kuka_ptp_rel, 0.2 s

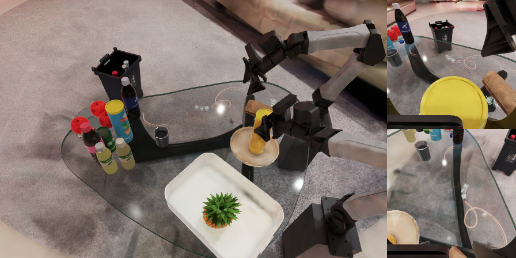R joints 1 75 61 -32 -10 -10, 341 -222 161, 68 19 -71, 27 -96 0, 72. L joints -48 75 41 9 -7 -3, 277 -28 140, 70 -59 -41, -65 -76 -1, 63. Camera 440 590 869, 10 -61 -78, -99 -16 0

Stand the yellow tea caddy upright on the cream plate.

R: GRIP(74.0)
L: PTP_REL {A1 0.10, A2 0.69, A3 -0.76, A4 1.30, A5 0.36, A6 -0.10}
L: GRIP(56.4)
